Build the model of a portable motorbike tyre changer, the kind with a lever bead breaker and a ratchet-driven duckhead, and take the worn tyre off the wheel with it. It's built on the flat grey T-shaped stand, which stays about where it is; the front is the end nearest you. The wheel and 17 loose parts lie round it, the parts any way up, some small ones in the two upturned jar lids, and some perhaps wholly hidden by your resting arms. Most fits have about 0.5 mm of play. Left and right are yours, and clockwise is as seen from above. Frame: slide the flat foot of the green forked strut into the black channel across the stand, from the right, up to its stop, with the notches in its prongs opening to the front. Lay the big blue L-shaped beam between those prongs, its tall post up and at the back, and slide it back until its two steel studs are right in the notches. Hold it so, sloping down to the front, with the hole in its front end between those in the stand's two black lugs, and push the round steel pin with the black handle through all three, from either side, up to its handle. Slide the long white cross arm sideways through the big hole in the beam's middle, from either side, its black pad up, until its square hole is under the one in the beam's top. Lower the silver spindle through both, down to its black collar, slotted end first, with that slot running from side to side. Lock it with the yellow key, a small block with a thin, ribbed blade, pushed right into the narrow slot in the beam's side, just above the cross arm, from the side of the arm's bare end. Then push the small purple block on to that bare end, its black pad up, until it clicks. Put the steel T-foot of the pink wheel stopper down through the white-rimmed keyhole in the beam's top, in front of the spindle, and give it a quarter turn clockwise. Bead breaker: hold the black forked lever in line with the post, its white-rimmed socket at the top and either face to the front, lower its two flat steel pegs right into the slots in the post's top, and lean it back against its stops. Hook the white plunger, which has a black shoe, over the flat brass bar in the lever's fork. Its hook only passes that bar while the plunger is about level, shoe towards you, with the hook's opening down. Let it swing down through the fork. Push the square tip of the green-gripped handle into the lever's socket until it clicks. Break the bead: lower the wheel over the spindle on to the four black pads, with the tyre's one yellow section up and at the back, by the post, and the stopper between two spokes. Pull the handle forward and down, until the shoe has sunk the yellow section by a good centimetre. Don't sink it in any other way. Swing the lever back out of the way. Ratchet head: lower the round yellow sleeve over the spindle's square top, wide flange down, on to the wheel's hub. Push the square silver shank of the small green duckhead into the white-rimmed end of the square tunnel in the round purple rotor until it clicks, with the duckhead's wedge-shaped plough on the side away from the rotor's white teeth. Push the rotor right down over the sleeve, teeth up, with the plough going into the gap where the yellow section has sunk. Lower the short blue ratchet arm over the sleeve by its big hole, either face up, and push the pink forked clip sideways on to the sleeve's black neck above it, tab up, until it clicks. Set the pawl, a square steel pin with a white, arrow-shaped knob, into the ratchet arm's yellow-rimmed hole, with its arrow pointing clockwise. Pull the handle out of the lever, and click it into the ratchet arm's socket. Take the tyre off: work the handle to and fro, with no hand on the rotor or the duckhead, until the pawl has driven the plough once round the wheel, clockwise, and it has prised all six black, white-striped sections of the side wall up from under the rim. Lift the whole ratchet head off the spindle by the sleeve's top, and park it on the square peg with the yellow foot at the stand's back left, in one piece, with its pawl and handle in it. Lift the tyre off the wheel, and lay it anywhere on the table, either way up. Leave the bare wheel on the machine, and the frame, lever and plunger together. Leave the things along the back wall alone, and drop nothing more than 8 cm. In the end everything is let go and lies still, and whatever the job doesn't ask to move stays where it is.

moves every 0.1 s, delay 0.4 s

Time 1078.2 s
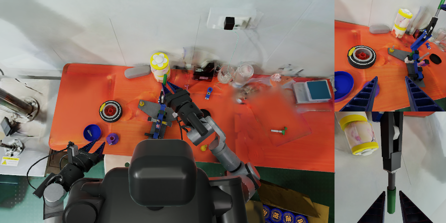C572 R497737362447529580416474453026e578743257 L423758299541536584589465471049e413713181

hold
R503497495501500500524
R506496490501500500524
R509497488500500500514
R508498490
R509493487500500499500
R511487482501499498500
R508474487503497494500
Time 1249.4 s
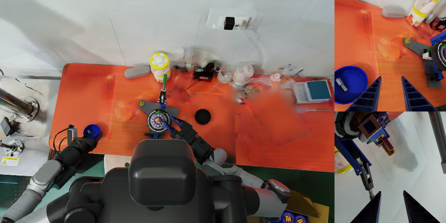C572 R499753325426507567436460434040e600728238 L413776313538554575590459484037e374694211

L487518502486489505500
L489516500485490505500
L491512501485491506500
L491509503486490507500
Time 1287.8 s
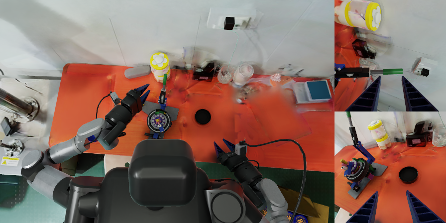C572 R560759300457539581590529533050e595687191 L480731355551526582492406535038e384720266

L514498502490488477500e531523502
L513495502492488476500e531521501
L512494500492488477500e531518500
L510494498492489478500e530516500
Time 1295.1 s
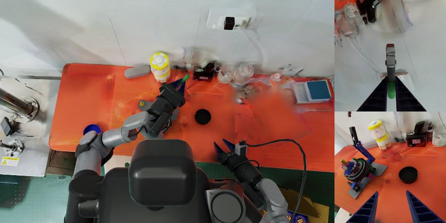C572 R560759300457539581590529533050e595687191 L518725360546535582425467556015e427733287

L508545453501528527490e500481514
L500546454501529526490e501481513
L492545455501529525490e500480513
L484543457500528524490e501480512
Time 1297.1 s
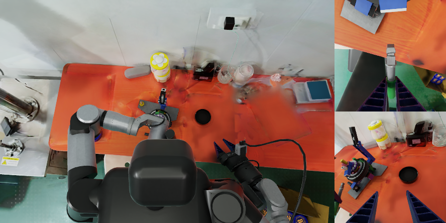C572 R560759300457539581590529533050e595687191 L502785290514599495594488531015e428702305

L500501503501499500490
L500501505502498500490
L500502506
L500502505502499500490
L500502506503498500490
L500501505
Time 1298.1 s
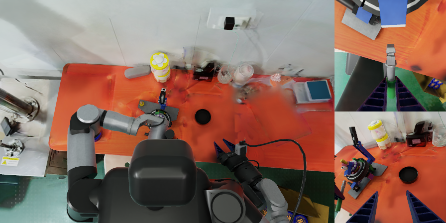C572 R560759300457539581590529533050e595687191 L502786294514599499593487534015e428702305

L501502505502498500490
L501501504
L500501502
hold
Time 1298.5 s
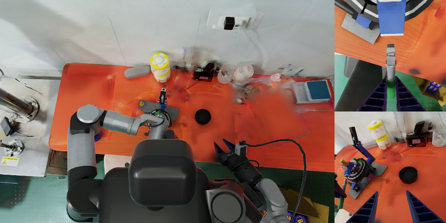C572 R560759300457539581590529533050e595687191 L502786296514599502592486536015e428702305

hold
hold
L500500502
L499499504
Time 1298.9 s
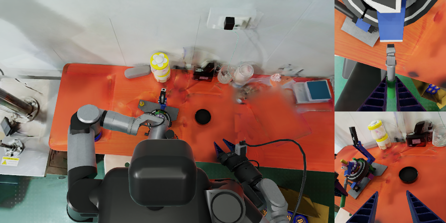C572 R560759300457539581590529533050e595687191 L502787297514599504592486537015e428702305

L498498505
L499498504
L500499502
hold
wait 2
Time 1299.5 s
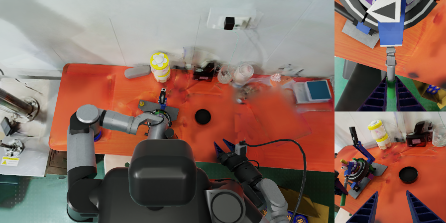C572 R560759300457539581590529533050e595687191 L501787298513599504592486537015e428702305

L500499501
L499499502
L499500502
L499500502
L499499502
L499499502
L499499503
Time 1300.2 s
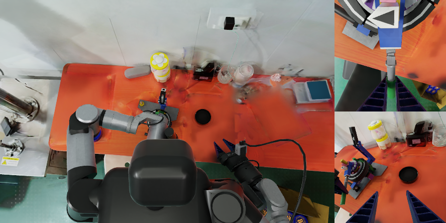C572 R560759300457539581590529533050e595687191 L501786299514599504592486537015e427702305

L498499505
L498499505
L498499505
L498499505
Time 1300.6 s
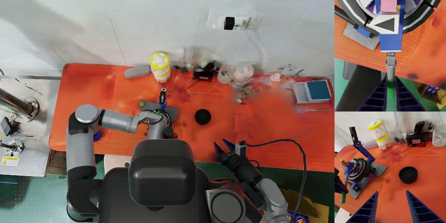C572 R560759300457539581590529533050e595687191 L501786300514599504592486537015e427701305

L498499506
L499499504
L499499504
L498499505
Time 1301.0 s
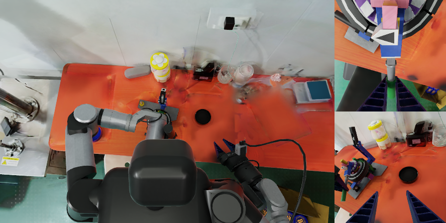C572 R560759300457539581590529533050e595687191 L500786302514599504592486537015e426701305

L498499504
L498499504
L498499504
L498499504
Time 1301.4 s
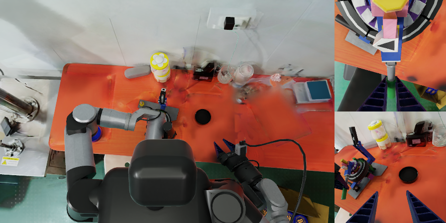C572 R560759300457539581590529533050e595687191 L499785303514599503592486537015e425700305

L499499504
L499499504
L499499504
L499500503
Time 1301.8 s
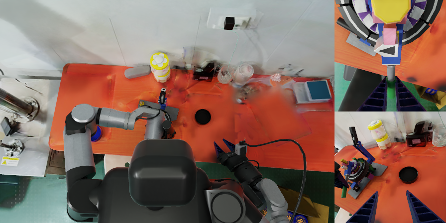C572 R560759300457539581590529533050e595687191 L499785304514599503592486537015e425700305

L499500503
L499500502
L499500502
L499500502
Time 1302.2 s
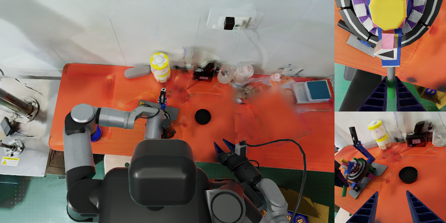C572 R560759300457539581590529533050e595687191 L499785305514599503592486537015e425700305

L499500502
L500500500
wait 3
L493501498500508502514
L486502495501516503505
L483502495501518504500
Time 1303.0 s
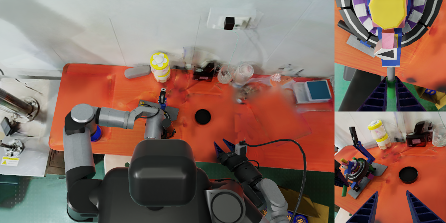C572 R560759300457539581590529533050e595687191 L499784306514599503592486537015e424699305

L483502493500518504500
L483501495500517504500
L483501496500517504500
L483501498500518503500
L482501499500518503500
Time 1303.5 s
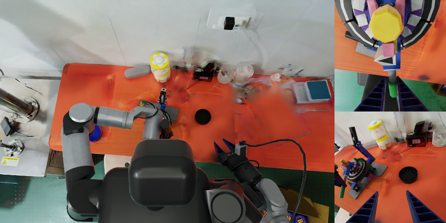C572 R560759300457539581590529533050e595687191 L493785305510599503598490516020e423698306

L483501500500518504500
L483501500500518504500
L483500502500517504500
L483500503500517504500
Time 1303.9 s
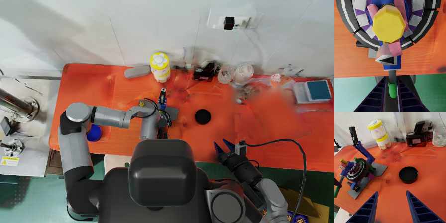C572 R560759300457539581590529533050e595687191 L487785305506600502600494493020e421696306

L484500504500518504500
L484500505501518504500
L485499506501517504500
L486499507500518504500
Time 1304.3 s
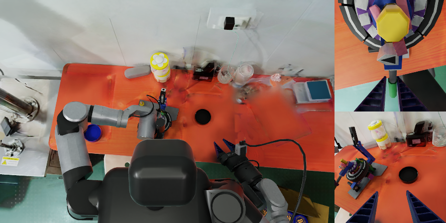C572 R560759300457539581590529533050e595687191 L479785306500600503593501463020e419693305

L487499509500518504500
L487499510500517504500
L488499511501517504500
L489498512501517503500
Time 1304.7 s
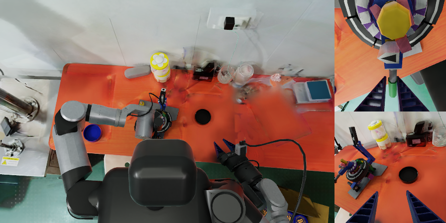C572 R560759300457539581590529533050e595687191 L473785309495600505580507440020e418690305

L490498512500517503500
L491498513501517504500
L492498514501517504500
L493498514501517504500
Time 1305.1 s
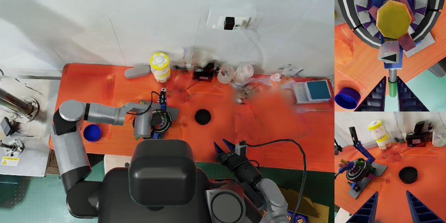C572 R560759300457539581590529533050e595687191 L468784314492599508560511421020e417688305

L494498516501517503500
L495497515500518503500
L499500501500501501500
L503503487499485497500
